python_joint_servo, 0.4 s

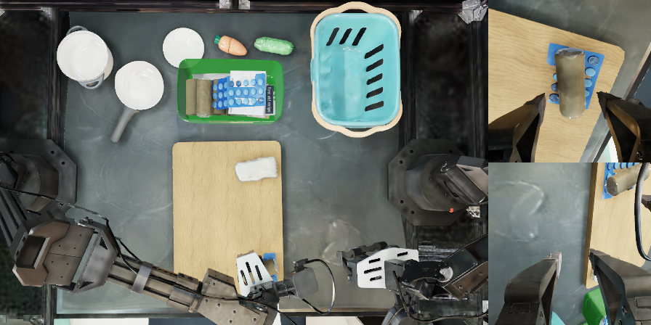R joints 45 -27 47 -22 52 -38, -141 -229 146, -3 43 -90, -6 90 43, 29. L joints -23 44 -35 4 78 -42, -205 -53 74, 3 -10 -99, -95 -32 1, 56. Camera 16 -9 868, 4 -2 -100, 0 -100 2
right.servo_j([0.784, -0.471, 0.817, -0.388, 0.913, -0.661])
right.gripper.move(0.029)
left.servo_j([-0.397, 0.766, -0.617, 0.066, 1.367, -0.731])
left.gripper.move(0.056)

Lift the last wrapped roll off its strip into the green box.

right.gripper.move(0.030)
left.servo_j([-0.393, 0.807, -0.612, 0.062, 1.334, -0.725])
